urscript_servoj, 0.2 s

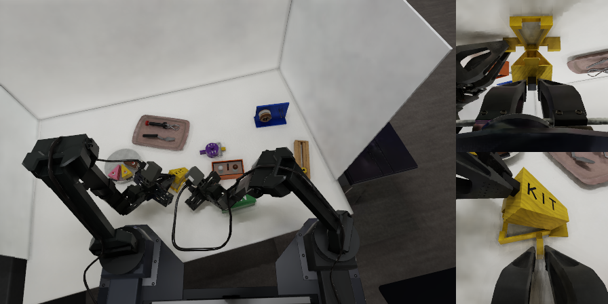R joints 65 41 32 22 -38 -9, 246 134 19, 54 62 -58, 76 -66 0, 8. L joints 6 16 78 44 -58 4, 247 197 85, 62 -53 -58, 66 75 2, 11. Camera -118 6 942, 47 -2 -88, -5 -100 -1
servoj([1.1321, 0.7087, 0.5643, 0.3907, -0.6712, -0.1585]) # right
rq_move(225) # right
servoj([0.1031, 0.2711, 1.3649, 0.7706, -1.0134, 0.0678]) # left
rq_move(213) # left

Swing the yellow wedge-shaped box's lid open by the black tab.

servoj([1.1346, 0.7106, 0.5663, 0.3809, -0.6740, -0.1542]) # right
rq_move(255) # right
servoj([0.0492, 0.4220, 1.3255, 0.7043, -1.2877, 0.1331]) # left
rq_move(231) # left
